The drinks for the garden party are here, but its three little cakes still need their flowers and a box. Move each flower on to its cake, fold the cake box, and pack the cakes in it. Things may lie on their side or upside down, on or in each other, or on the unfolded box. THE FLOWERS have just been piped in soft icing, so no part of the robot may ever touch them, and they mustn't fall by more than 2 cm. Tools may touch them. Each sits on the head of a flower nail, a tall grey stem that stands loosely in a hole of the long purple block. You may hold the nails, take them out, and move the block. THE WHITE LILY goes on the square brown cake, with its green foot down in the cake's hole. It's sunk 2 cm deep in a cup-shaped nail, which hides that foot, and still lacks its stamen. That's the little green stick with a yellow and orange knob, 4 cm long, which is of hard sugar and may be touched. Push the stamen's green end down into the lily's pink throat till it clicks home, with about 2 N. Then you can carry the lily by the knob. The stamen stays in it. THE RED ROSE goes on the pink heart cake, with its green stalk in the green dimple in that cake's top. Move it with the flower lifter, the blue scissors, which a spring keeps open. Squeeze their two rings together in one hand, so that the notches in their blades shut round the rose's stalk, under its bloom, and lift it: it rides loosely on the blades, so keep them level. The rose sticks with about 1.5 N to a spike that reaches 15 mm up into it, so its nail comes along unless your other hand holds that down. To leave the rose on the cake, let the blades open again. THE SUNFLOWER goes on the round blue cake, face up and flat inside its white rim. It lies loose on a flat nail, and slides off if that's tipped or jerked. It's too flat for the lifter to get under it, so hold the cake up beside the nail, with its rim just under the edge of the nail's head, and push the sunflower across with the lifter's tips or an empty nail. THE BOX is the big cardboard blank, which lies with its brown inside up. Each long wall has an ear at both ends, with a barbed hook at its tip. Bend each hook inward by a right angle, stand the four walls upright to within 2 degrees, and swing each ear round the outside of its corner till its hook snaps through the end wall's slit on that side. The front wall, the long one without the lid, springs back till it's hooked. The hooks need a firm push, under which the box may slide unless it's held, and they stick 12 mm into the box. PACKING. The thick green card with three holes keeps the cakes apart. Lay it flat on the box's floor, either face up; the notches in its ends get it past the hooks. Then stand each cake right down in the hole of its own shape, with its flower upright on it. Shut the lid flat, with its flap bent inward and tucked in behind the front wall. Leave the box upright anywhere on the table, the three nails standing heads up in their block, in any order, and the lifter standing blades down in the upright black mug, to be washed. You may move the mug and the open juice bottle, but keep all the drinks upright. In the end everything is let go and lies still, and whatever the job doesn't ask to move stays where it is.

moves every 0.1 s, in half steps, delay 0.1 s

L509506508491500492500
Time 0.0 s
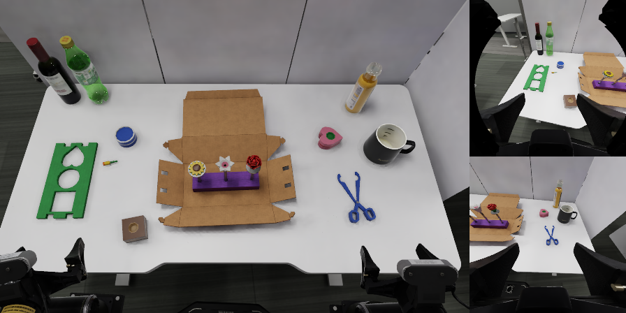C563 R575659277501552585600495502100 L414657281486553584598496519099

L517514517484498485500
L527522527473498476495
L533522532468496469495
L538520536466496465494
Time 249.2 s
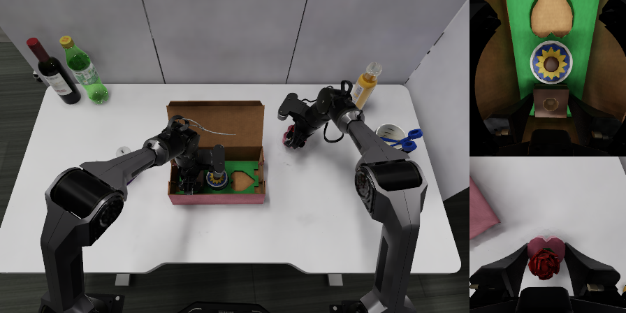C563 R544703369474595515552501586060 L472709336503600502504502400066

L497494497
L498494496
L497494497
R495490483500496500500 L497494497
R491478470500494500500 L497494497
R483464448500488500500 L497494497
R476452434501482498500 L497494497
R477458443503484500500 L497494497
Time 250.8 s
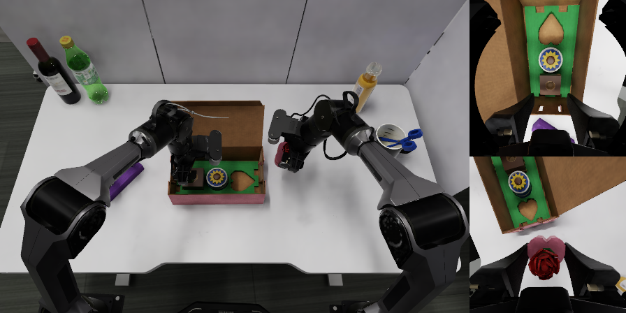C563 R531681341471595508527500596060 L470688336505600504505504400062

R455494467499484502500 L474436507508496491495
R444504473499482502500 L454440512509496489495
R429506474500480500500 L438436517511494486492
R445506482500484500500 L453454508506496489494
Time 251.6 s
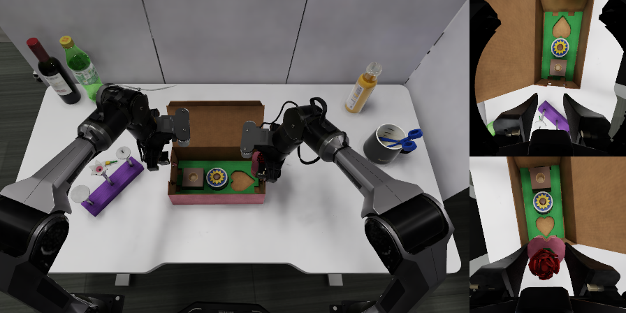C563 R514682336470595503510500599060 L454675340515598511513509401048

R453530498499490502500 L436490510501498496495
R457536499499492502500 L430492511502498494495
R454544499499492502500 L419492512502496494495
R462536503500494503500 L437492508502498494500
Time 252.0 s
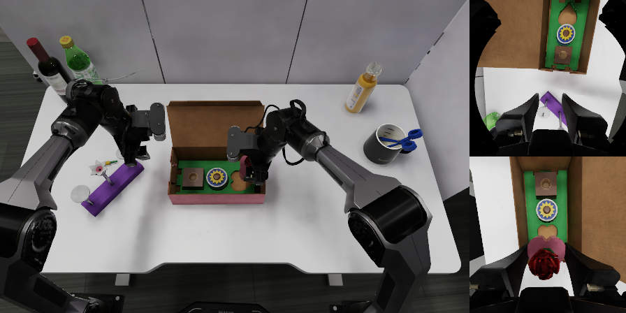C563 R508688335472596500505502600060 L442675342517598512516509402043

R471538505 L438492510504498495493
R481542505 L432492512504496495494
R485552506 L420492513505496494500
R489546501 L436492510504496495500
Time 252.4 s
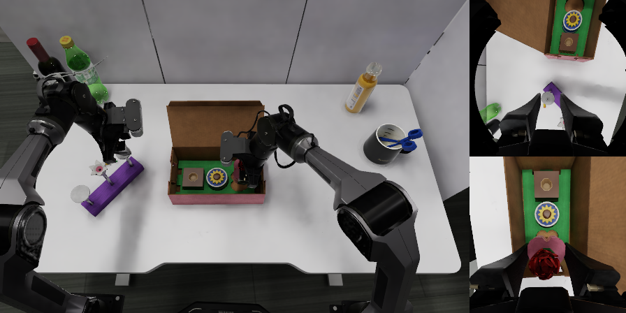C563 R506693336471596500504501600060 L430675345519597514519510402036

R491540498 L437498511504496495495
R491534498 L432502515504496495495
R491532498 L421506519503496493500
R493528497 L438506517504498495500
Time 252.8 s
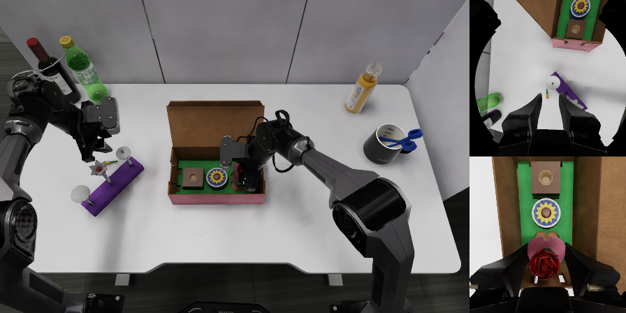C563 R505699337471596500504501600060 L419675346521596516522511403032

R493520497 L445522515499498492495
R493512497 L446538516496498489495
R494508498 L441550519494496488500
R493508497 L456538513495498491500
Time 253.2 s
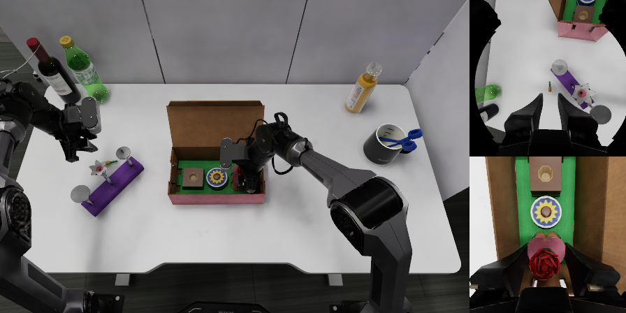C563 R505700336471596500504501600060 L409681348525596515525508404028

R493508497 L474544510495500491500
R494508498 L488548508495500491500
R494508498 L492552509495500491500
R493508497 L492548509496500492500
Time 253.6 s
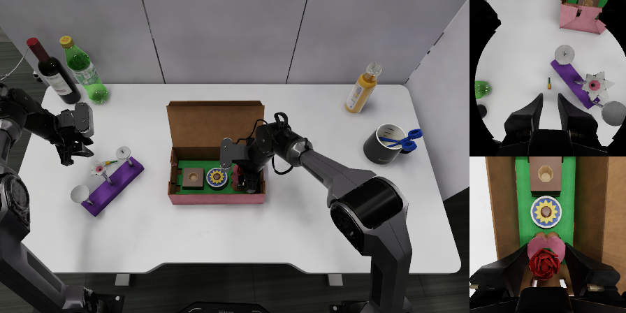C563 R505700336471596500504501600060 L406689348530595510526502403028

R493508497 L492540507498500493500
R494508498 L493526505
R495508496 L497522503
R494508495 L497522503500498497500
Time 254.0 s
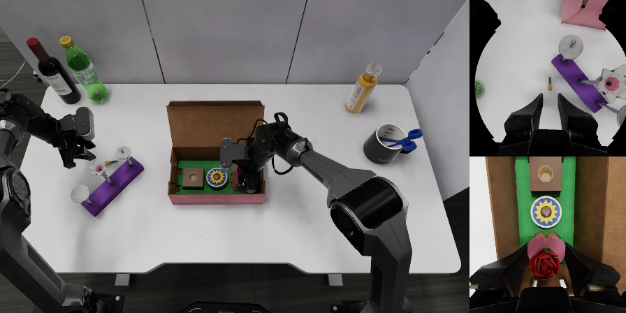C563 R505700336471596500504501600060 L405694349532594510526501404028

R494508495 L499524502
R494508498 L497524500
R494506498 L497522500
R494506498 L496522502500498497500
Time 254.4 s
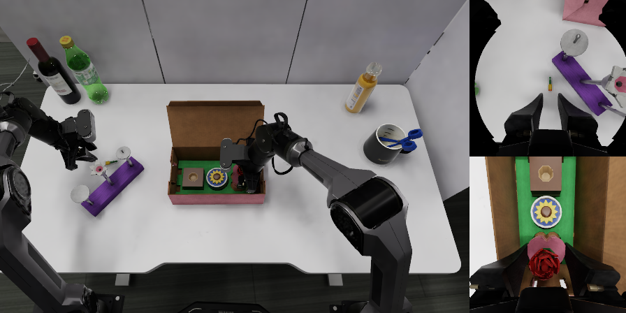C563 R505700336471596500504501600060 L404697350533594510527501404028

R494508498 L497520500
R494506498 L497514500
R493506497 L500508500
R494506498 L500506500
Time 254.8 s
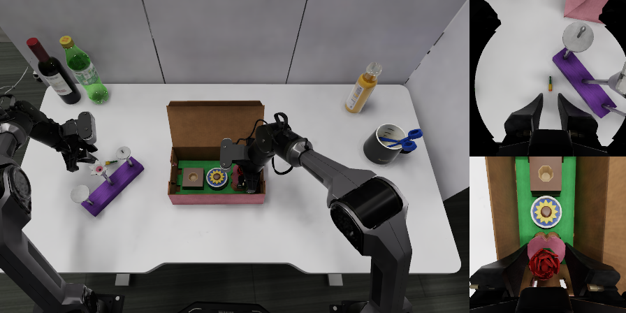C563 R505700336471596500504501600060 L404699350533594510528501404028

R494506498 L500504500
R494506498 L500504500
R494508498 L500504500
R494506498 L500504500
R495506496 L500504500
R495506496
R495506496
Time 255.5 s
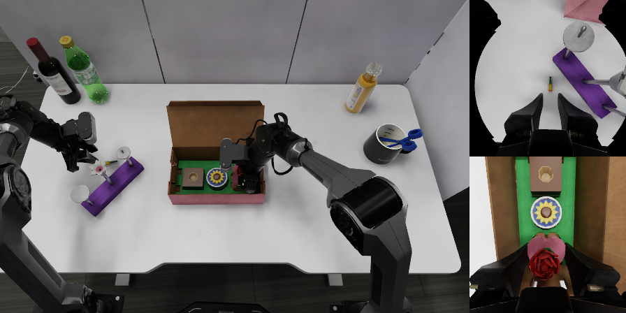C563 R505700336470596500504501600060 L404699350534594510528501404028

R495506496
R495506496
R497506497
R497504497
R498504499
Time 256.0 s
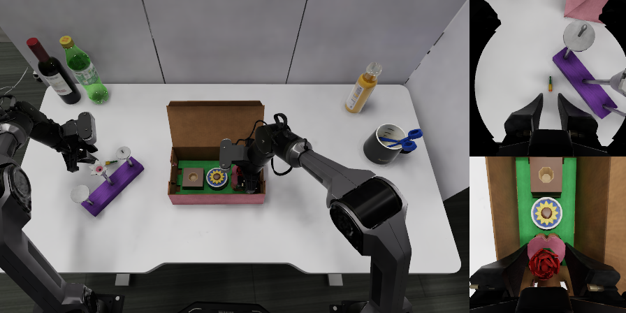C563 R505701336470595500504501600060 L404700350534594510528501404028

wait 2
R498512499
R498520499500498500500
R498518499
R498518499
